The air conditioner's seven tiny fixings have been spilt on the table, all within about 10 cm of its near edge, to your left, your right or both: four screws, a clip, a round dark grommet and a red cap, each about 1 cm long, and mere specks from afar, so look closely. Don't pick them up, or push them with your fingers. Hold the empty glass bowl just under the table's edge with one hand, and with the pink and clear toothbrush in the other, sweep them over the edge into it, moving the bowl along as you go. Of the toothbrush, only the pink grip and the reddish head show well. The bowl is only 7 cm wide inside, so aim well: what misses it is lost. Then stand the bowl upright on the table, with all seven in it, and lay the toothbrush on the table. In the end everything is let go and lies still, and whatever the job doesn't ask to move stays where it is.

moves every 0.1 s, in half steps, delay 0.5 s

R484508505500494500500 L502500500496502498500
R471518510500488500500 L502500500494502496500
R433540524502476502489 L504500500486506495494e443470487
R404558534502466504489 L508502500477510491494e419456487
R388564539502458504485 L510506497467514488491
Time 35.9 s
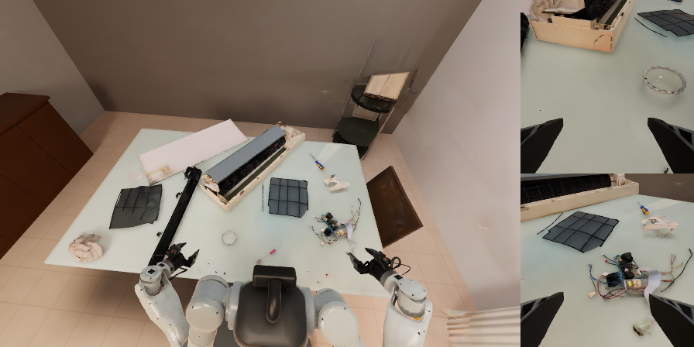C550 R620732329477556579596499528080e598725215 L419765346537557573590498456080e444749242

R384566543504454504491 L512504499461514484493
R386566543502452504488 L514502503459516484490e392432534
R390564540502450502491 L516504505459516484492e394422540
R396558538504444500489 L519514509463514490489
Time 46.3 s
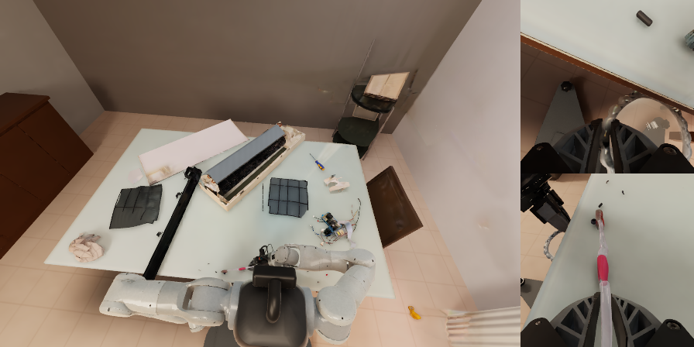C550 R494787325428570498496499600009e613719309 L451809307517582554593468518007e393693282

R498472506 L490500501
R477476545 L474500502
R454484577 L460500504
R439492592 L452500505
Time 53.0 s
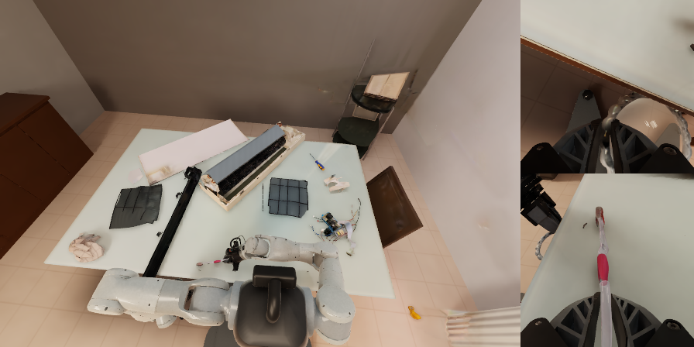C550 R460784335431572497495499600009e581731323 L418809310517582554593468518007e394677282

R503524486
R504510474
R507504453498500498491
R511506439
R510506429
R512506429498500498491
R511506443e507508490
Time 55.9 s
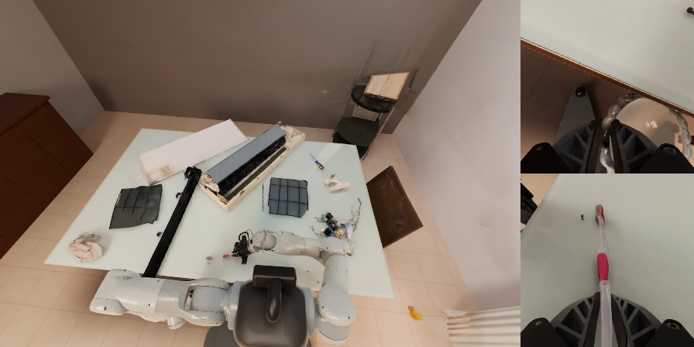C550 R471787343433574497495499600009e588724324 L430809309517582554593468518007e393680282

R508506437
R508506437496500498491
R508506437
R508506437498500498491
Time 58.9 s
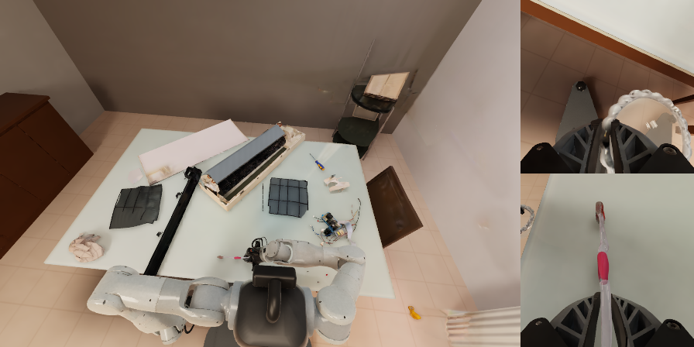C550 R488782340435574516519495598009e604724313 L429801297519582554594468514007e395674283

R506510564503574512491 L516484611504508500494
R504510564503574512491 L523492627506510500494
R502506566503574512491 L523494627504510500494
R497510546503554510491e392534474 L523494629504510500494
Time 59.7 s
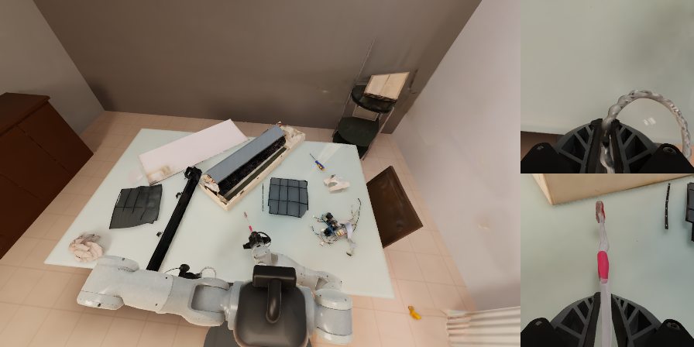C550 R499785375490563577598496517009e579753295 L433780322528583547595469498007e406648282

R500526500e487508481 L509496548504504500494
R498516498e487508481 L505498522
R500510496 L501498510
hold
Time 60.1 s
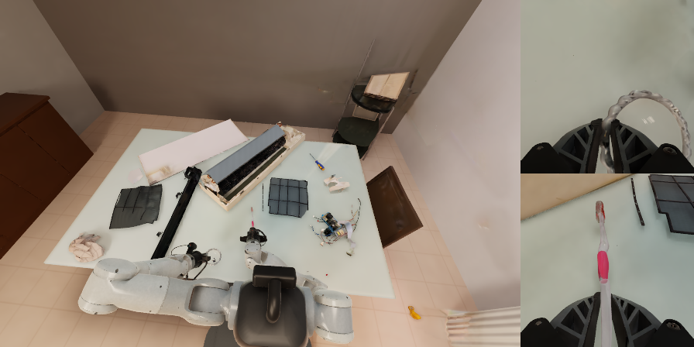C550 R498788379499562578600499501009e567757292 L437779344531583546595469493007e402654282

hold
hold
hold
hold
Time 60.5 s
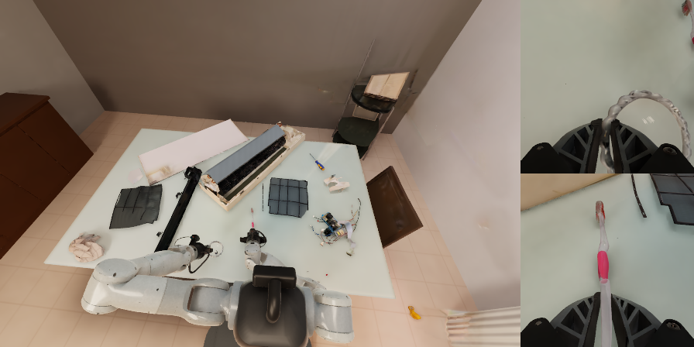C550 R498791379499562578600499501009e566757290 L438779350532582547594469491007e400658283

hold
R500500500500502500519
R500500500500502500519
R500500500500500500514
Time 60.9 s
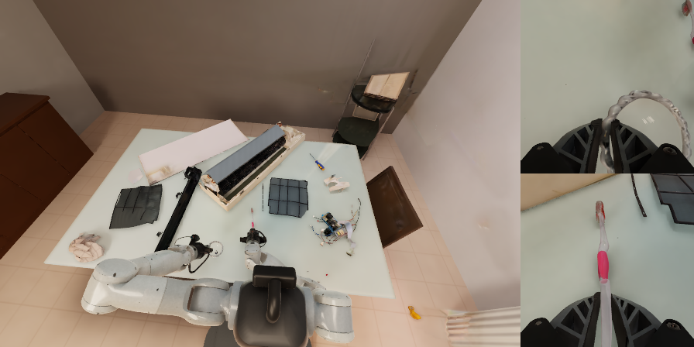C550 R498791379499562578600500501009e566757290 L438779350532582547594469491007e400658283

hold
hold
hold
hold
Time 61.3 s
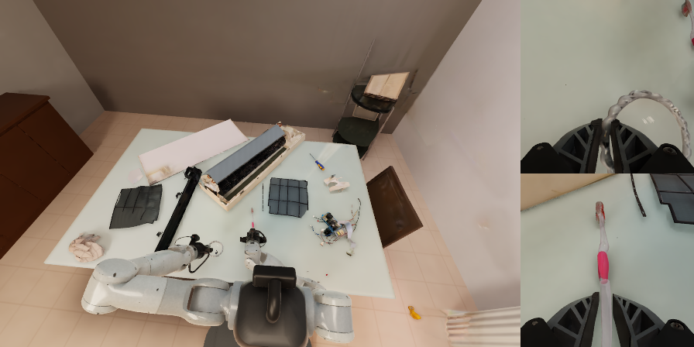C550 R498791379500562578600500500019e565757290 L438779350532582547594469491007e400658283

R502482500 L518500501
R500466500 L536500502
R512438495498500502508 L584500503498504498494
R522418491496498504508e492510470 L616502505500506498494
R565438474491492513506e535514440 L641498508502508496494
R599476450481486519500 L645498508500508496494
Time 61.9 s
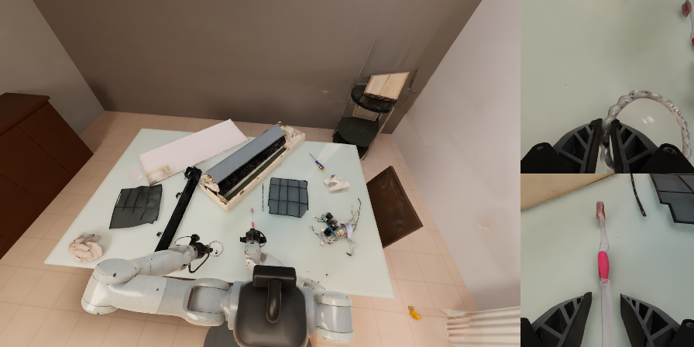C550 R498790379500563578600499501026e565758290 L438779351531582548595469491007e399660283

R633496444479486515500 L649494511502508494494
R639498446479486513500 L649494511502508494494
R639500444479486513500 L649492511502506494494
R639500444479486513500 L649490515504506494494e599716522
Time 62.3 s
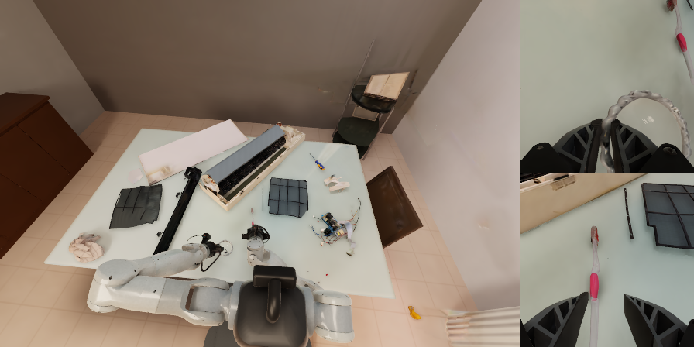C550 R503778378497564577600502503034e567758287 L454780352531583546595470490007e397671284

R641500442479484511500e659400441 L649492513502508494494e622676537
R641500442478484509500e661368441 L647494512500506494494
R645504448480486503500 L643494512502506496494
R631508446478486505500 L641496510502508498494
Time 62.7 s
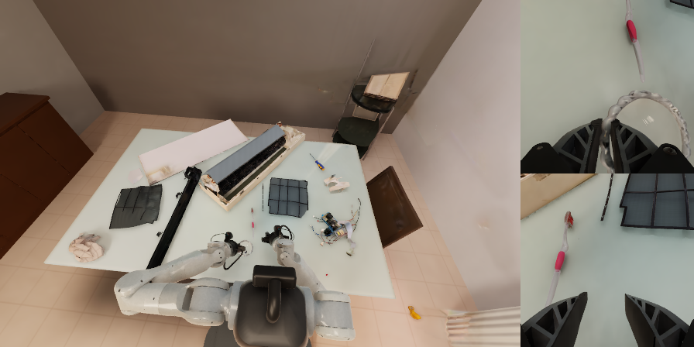C550 R530774367476574563597520514035e592753271 L486781354533583544594470485007e400713287

R592514457480490505500e562392464 L607504508500506500494
R562516470486496501500e545412485 L572508506500504500494
R531514480492498496500 L536518504
R513512489 L518522501
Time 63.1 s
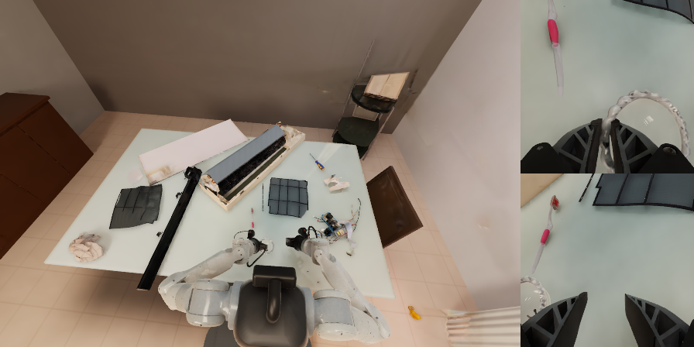C550 R552771358461577551592533521035e615738261 L511781356536583543593469482007e420742293

R500504496e519456509 L506526500
Re523444515 L504528498
R504506492 L500518498
R500506492 L498506498
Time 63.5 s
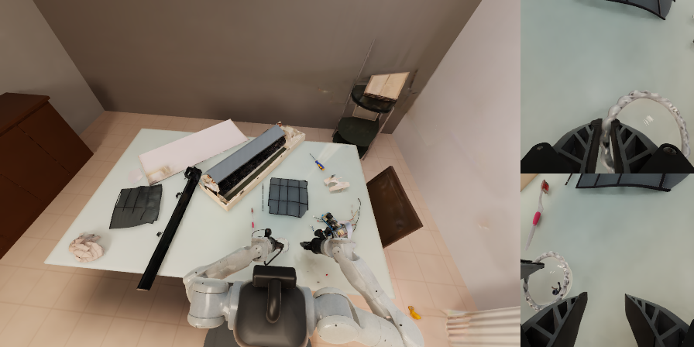C550 R568771351455579541589539524035e627719254 L530782357538583542593469479007e438750301

hold
hold
hold
hold
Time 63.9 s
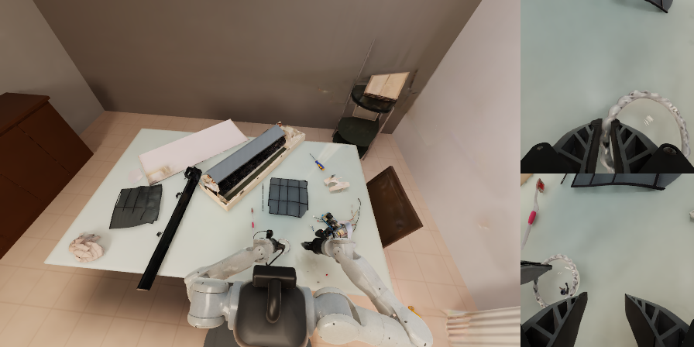C550 R569772351456580540590538523035e630712255 L532787357538583542593469478007e439751300

hold
hold
hold
hold
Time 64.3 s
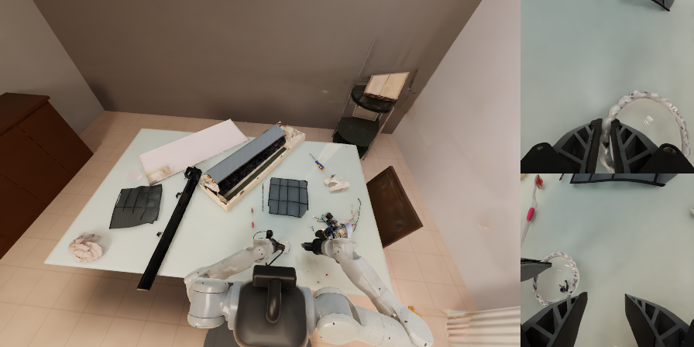C550 R569772351456580540590538523035e630712255 L532787357538583542593469478007e439751300

L502500500500500498522
L502500500500500498521
L500500500500500500515
hold
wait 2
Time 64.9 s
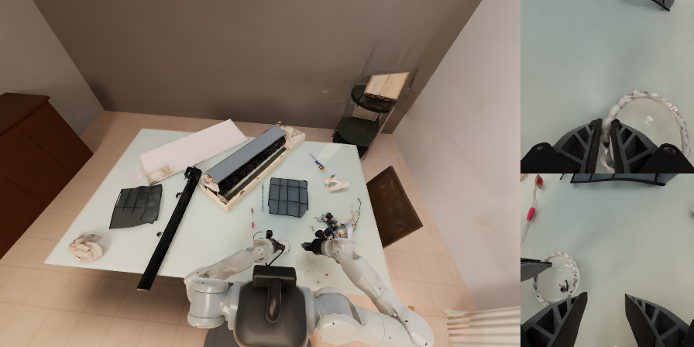C550 R569772351456580540590538523035e630711255 L532787357538582542592468478009e438751300

hold
L494486492
L485470487
R494502500e515458519 L463456490510496503500
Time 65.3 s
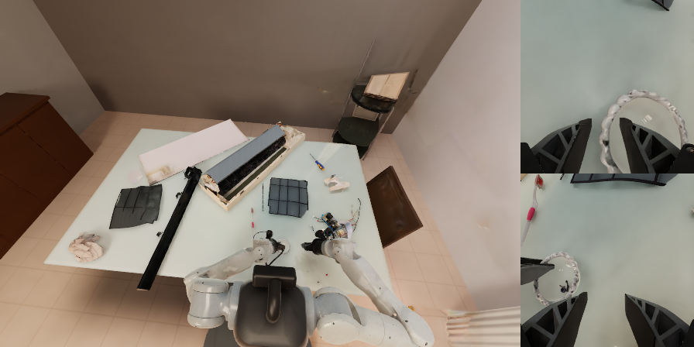C550 R569772351456580540590538523035e630711255 L532787357538582542592468478027e438751300

R486504501e518444529 L444446497519490509500
R472514496 L418476535535476518500
R456512505 L400504576552464525500
R451496519506498500500 L400526574550466527500
R441490525508500504500 L406528572548468525500e498510462
R455494517 L433526550533476520500e510516463
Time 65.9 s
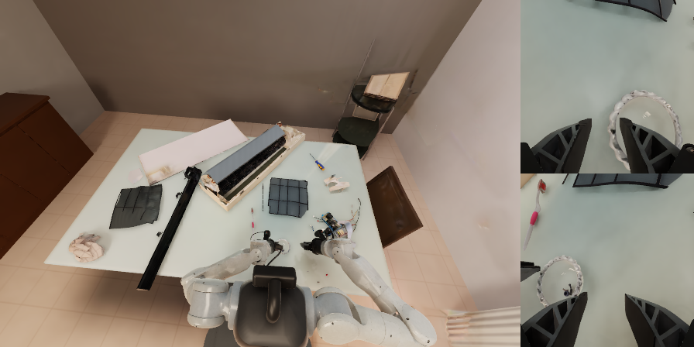C550 R567773351455580540589540522035e631709258 L524779356533581549594473480027e434750298

R467492514e493520518 L459526522515484511500
R486494509e501500514 L483510511506494506500
R500492508 L496506502
R502496506
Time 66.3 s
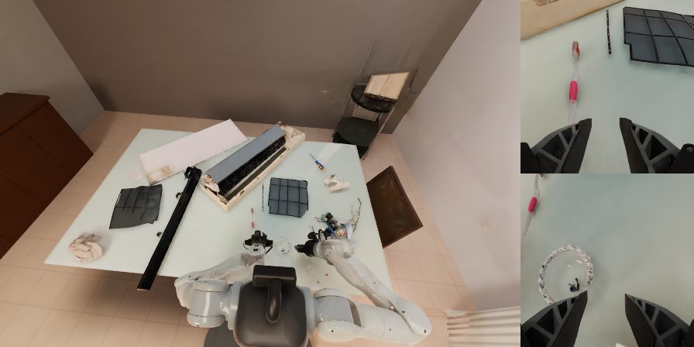C550 R558777350456581539590538522035e631712262 L503778374503556583600495499027e430749294

R502496506
R502496506
R502496506
R502498504
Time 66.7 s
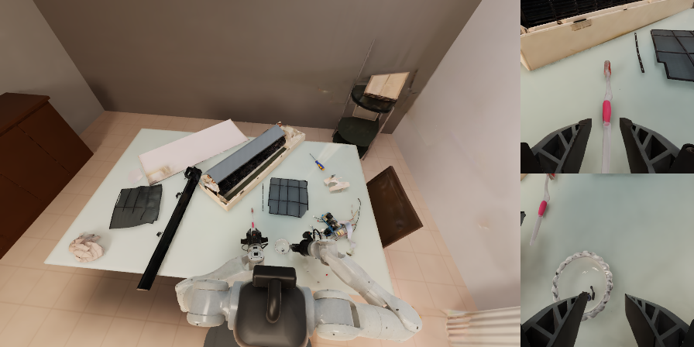C550 R553777351455580539589539523035e629717264 L498781377495550586600500506027e431750291

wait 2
R495512512500500500494 L498510502
R487524521500500500494 L498520504
R473536524500500502493 L500532502
R470540528500500502495e478544529 L500538502e509510475
R471536522500500502495e482530529 L500536498e510512471
R479526523 L496532496
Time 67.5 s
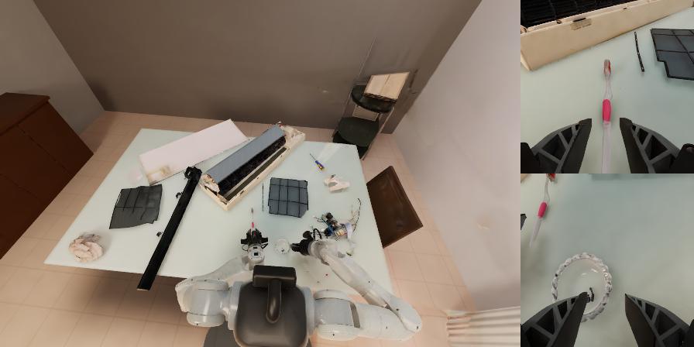C550 R554777352456580540590538523033e628719265 L498782377495550586600500506027e431751291

R485514511 L498516498
R490504501 L500506500
hold
hold
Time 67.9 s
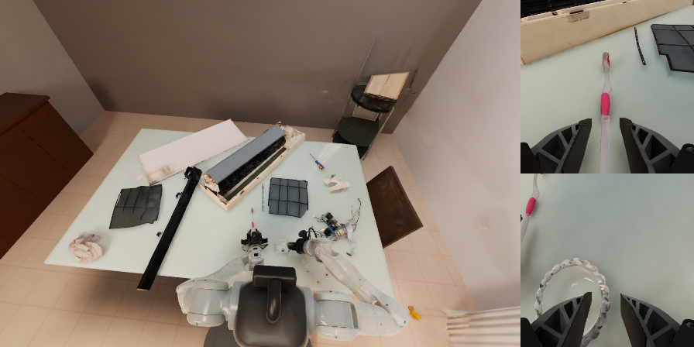C550 R550785356456580539590538523026e625726268 L498787378495550587600501505027e432751289

hold
hold
hold
hold
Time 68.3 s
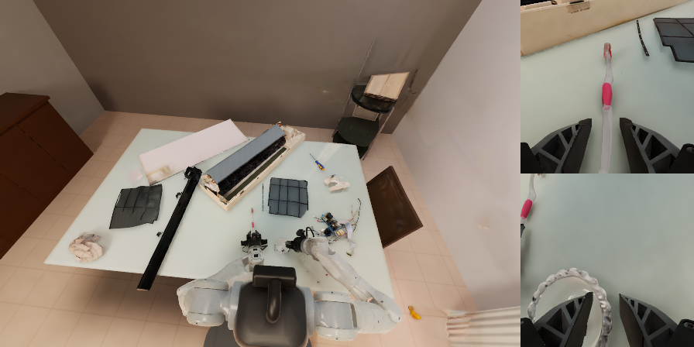C550 R548787358455580540589538523024e623729270 L498790378495550586600501506027e433752288

L500502498
L500504500
L500506500
Re509484510 L500506500
Re511480511 L500506500
R506498506 L500506498e503504486
L500508498e505506484
L498508498
L498506500
Re509484510 L500508498
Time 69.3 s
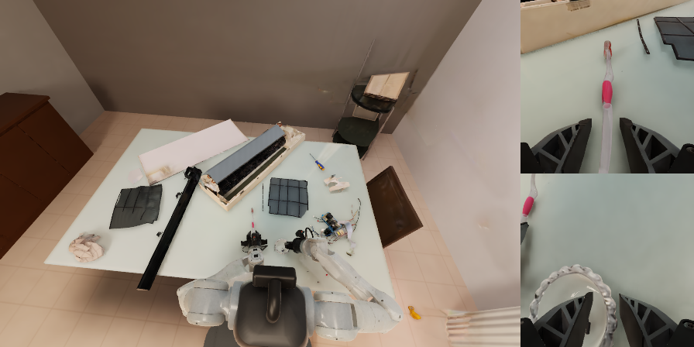C550 R547787358455580540589539523024e623728271 L498791378495550586600500506027e433752287

R500500500 L500500500
R500500500
R496504496
R494502496
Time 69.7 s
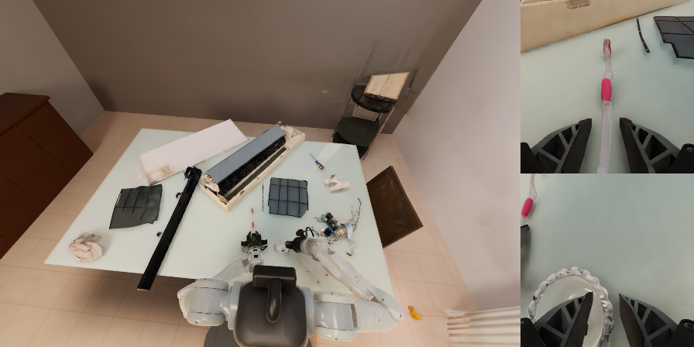C550 R548787358455580540589538523024e624727272 L498792378495550587600500506027e434753286

R496502496498500502475 L500500500500500500473
R496502496498500502475 L500500500502500500473
R496502496498500502488 L500500500502500500486
R496502496500500502494 L500500500500500500491
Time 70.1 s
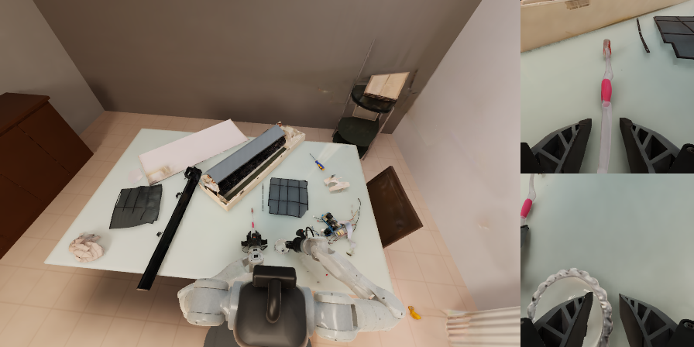C550 R548787358456580540590538523024e625726273 L498792378495550587600500506027e434753286

R498500498500500500494 L500500500500500500491
R500500498500500500494 L500500500500500500491
hold
hold
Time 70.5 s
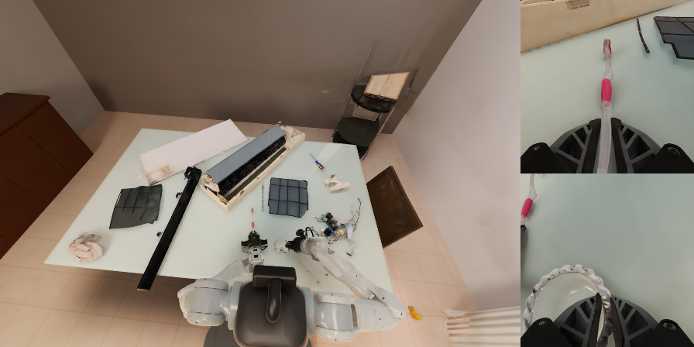C550 R547787358455580540589539523006e625726273 L498792378495550587600500506009e434753286

hold
hold
R502484500 L500488500
R502468498 L500476500
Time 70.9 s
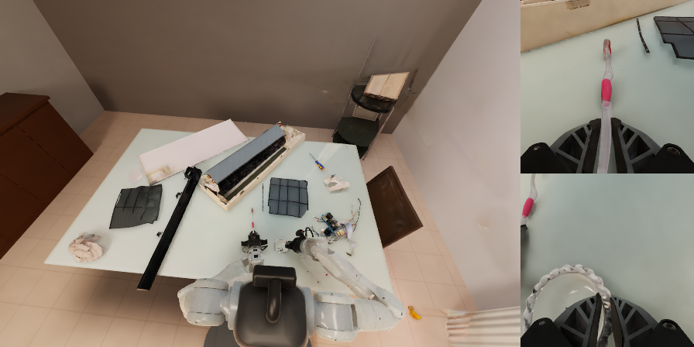C550 R547787358455580540589539523006e625725273 L498792378495550587600500506009e434753286

R529454482502504498494 L506454498500506500491
R552448465504510498494 L510440495500512500491
R588476431502514494494 L527452484500534502491e461480488
R613500405499516490494 L542474472498552504491e441466489
R630518388493516484494 L542492462496558504491
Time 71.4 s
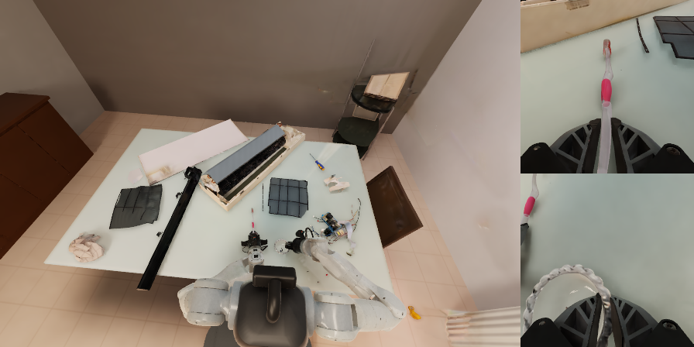C550 R547785357454580539589540523006e627720271 L498790378495550586600501506009e433752286

R633518382493516484494 L546492461496562504491
R638512386495518484494e441316523 L546492463496562506491
R632504398497518486494e443372515 L548490465498562506491
R610504393497516488494 L548492465498562506491e467458526
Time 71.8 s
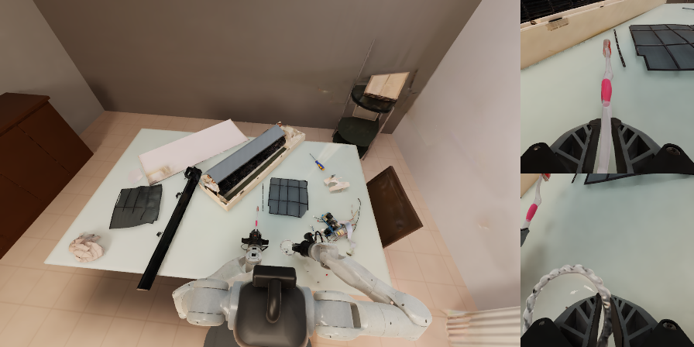C550 R556776350456577547590541516006e632701266 L503782375510551585599502487009e428749286

R590502391500514492494 L544492467498562506491e480468529
R551504375498510496494 L542492470498560506491
R526506364498508496494 L542492472498560508491
R498512364496506498494 L546494469498562506491
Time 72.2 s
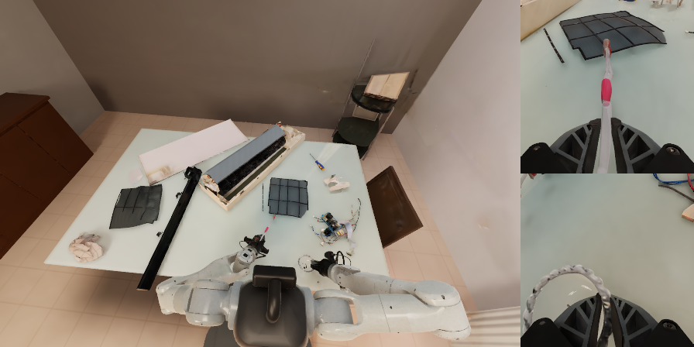C550 R580779328466579551593537503006e628659268 L514782366546555570582503444009e415739289

R485518371496506500494 L545492473498562506491
R465542416496510502494 L546492471498560506491
R451564455496512502494 L549492473500560504491e548504567
R433576488500514506494 L544494471498558504491e556506565
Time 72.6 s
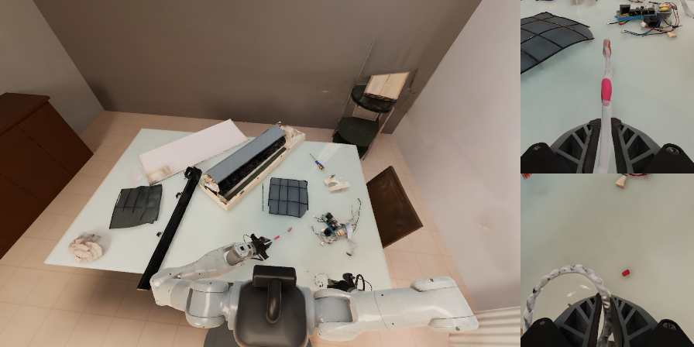C550 R595779304475580555594533495006e622650269 L525781357570559540547503412009e411732297

R428586498498516506494e539632454 L541496474498552504491
R422586508500514506494 L527508474500534502491
R423582518504514506494 L511522475500518502491
R437564512502512506494 L498528474500508502491
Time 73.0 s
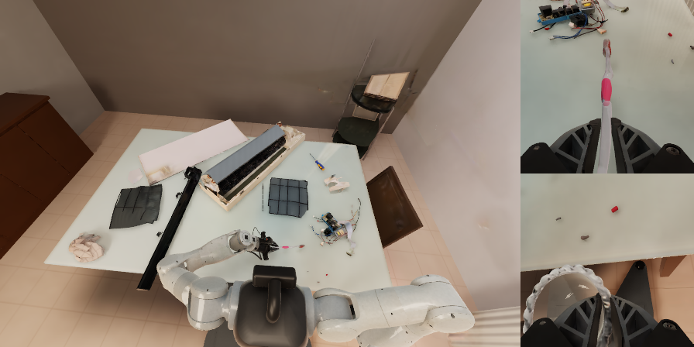C550 R592785284480581555595530490006e627659269 L534780348578563503502502400009e416729309

R448544509502508506494 L497522480
R474520507 L497512486
R488506507 L500504494
R498500508
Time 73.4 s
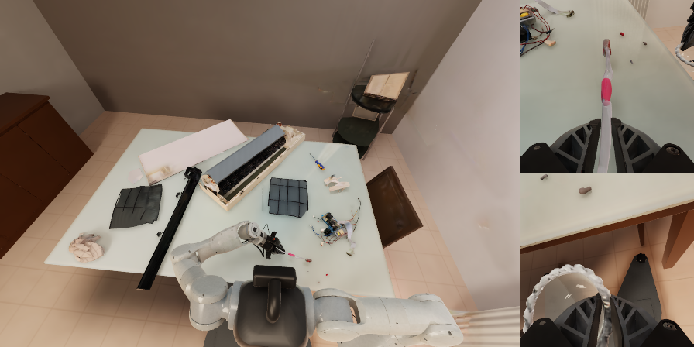C550 R581801283485582556593530480006e634683262 L541781342573564478471500404009e424730319

R498500508
R498500506
R500500506
R500500506
